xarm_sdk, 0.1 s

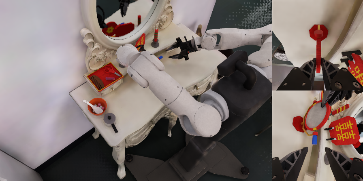R 468 -135 276, 59 56 -58, 66 7 74, 44. L 488 30 288, 7 -59 -80, 99 14 -1, 9. Camera -124 614 1357, 41 -33 -85, -63 -77 0
right.set_servo_cartesian([468.4, -135.2, 276.3, 127.8, -19.7, 119.1])
right.set_gripper_position(454)
left.set_servo_cartesian([488.3, 29.9, 288.4, -179.0, 36.6, 98.4])
left.set_gripper_position(92)

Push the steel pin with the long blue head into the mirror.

right.set_servo_cartesian([443.0, -158.4, 321.3, 127.5, -19.2, 119.7])
right.set_gripper_position(848)
left.set_servo_cartesian([488.3, 30.0, 288.3, -179.1, 36.6, 98.4])
left.set_gripper_position(0)
